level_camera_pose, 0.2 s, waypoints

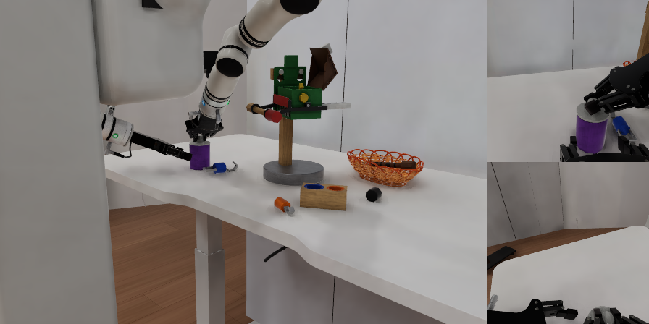R -108 200 1090, -28 61 74, 93 0 35, 16. L -153 238 1069, 82 40 40, 43 0 -90, 63. Camera 282, 0 24 97, 100 0 0
R473550523472561574593500535016 L462560517582540540543500410063

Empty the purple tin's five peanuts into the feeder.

R473550523472561574593499536000 L462559517582541540544499410064
